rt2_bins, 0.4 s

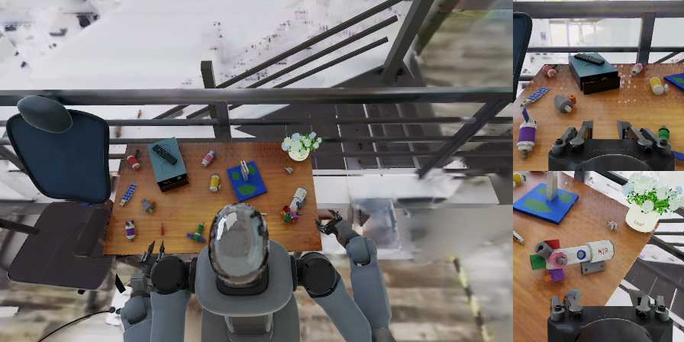R 299 -334 110, 69 26 -68, 53 -82 22, 69. L 184 363 145, 90 0 -44, -1 -100 -2, 34. Camera -157 -35 1370, 48 -1 -88, -2 -100 0

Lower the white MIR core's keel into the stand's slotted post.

0 143 122 131 100 134 159 87 104 146 140 127 111 154 172
